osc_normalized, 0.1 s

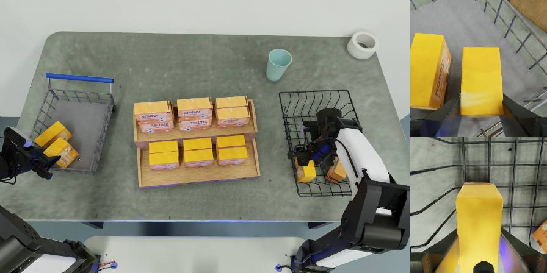R 293 -345 57, 0 0 -100, 2 -100 0, 33. L 290 421 117, 54 -38 -75, -55 -83 3, 33. Camera -10 1 883, 43 -2 -90, 0 -100 3

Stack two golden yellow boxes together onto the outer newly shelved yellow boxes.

[0.004, -0.002, 0.064, 0.000, 0.000, 0.000, 0.56, 0.002, 0.002, 0.063, 0.000, 0.000, 0.000, 0.56]
